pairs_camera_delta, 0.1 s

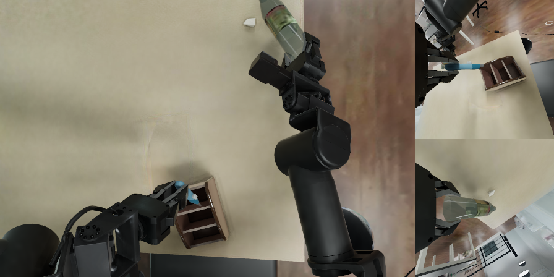R 216 -215 748, 10 -77 63, 47 -52 -71, 59. L -59 103 614, 48 -32 82, -88 -21 43, 19. Camera 845, -15 -3 -99

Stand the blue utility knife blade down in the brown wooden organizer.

R: rotation rx=+0.0 ry=+0.0 rz=+0.1 grip=-40 | L: position x=+8 y=+32 z=+1 rotation rx=+11.1 ry=-4.1 rz=+11.1 grip=-19
